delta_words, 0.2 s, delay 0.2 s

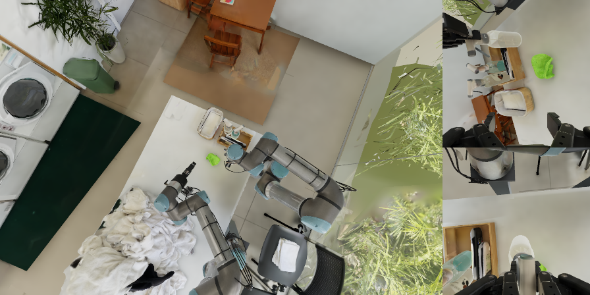R 70 1292 133, 1 100 0, -49 0 -87, 24. L -173 1246 76, 36 69 63, -52 70 -48, 74. Camera 1551, 0 99 15, 100 0 0

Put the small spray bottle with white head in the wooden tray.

R right 40 down 2 away 89 ccw 16 close 24 L right 0 open 1
